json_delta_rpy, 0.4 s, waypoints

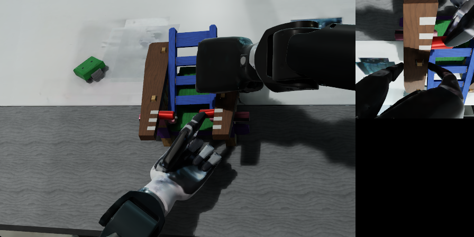R 484 -64 122, 50 1 -86, -2 100 0, 35, tips 2 86 174, 5 143 186, -7 91 119, -28 92 121, -46 95 119. L 438 -28 118, 69 -40 60, 67 4 -74, 14, tips 14 108 163, 16 148 169, 22 103 108, 41 105 108, 58 110 105. Camera -27 -184 720, 58 25 -77, 16 -97 -19

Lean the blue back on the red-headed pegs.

{"right": {"position": {"x": -1.0, "y": -0.3, "z": -1.5}, "grip": 0.54, "thumb": {"thumb_x": 0.0, "thumb_y": -2.5, "thumb_z": 0.5}, "index": {"index_x": -0.2, "index_y": 6.5, "index_z": 0.3}, "middle": {"middle_x": 0.0, "middle_y": 0.0, "middle_z": -0.1}}, "left": {"position": {"x": -1.6, "y": -1.6, "z": -0.8}, "grip": 0.32, "thumb": {"thumb_x": 0.0, "thumb_y": -3.2, "thumb_z": 0.9}, "index": {"index_x": 0.1, "index_y": 5.9, "index_z": 1.0}}}
